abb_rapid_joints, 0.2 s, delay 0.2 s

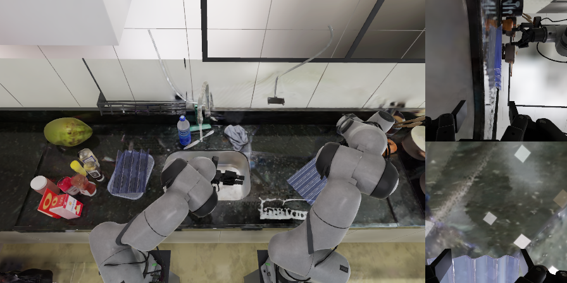R joints -20 34 -19 -103 15 128 5, 498 -684 75, -8 8 -99, -79 -61 1, 88. L joints -55 62 30 -114 -127 75 68, 414 -160 11, -13 -99 -3, -1 -3 100, 60. Camera -103 9 1257, 52 -1 -86, 0 -100 1
T_ROB_R: MoveAbsJ [-20.1,33.7,-19.2,-103.0,14.7,127.6,4.8], vmax, fine, tool0;
T_ROB_R: g_MoveTo 88.4;
T_ROB_L: MoveAbsJ [-55.2,61.8,29.8,-113.9,-126.8,74.9,68.5], vmax, fine, tool0;
T_ROB_L: g_MoveTo 59.7;

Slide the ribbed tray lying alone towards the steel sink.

T_ROB_R: MoveAbsJ [-21.1,34.1,-18.4,-101.7,15.6,126.4,4.4], vmax, fine, tool0;
T_ROB_L: MoveAbsJ [-53.2,63.7,28.5,-109.9,-126.4,74.1,67.2], vmax, fine, tool0;
T_ROB_L: g_MoveTo 59.8;
